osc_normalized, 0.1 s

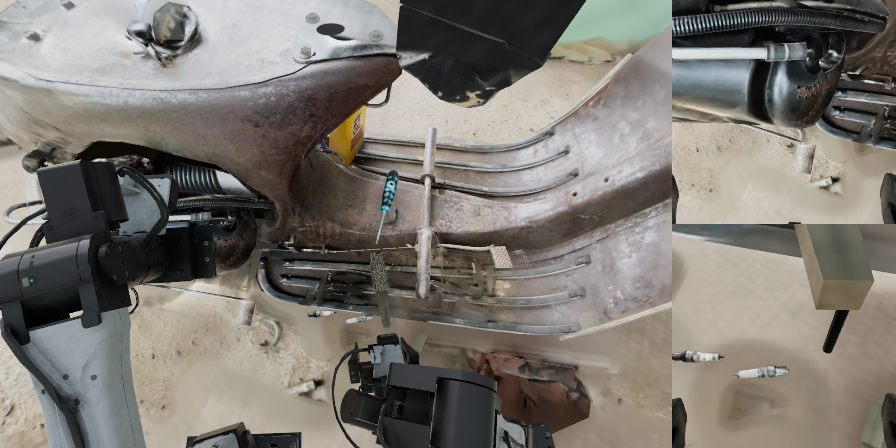R 199 -40 201, 87 4 -50, 7 -100 5, 97. L 275 278 571, 50 2 -86, 3 -100 0, 98. Camera 37 52 1068, 48 -1 -88, -4 -100 -1

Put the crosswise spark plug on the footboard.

[-0.001, 0.010, -0.063, 0.006, 0.011, -0.003, -1.00, 0.000, 0.000, 0.000, 0.000, 0.000, 0.000, -1.00]
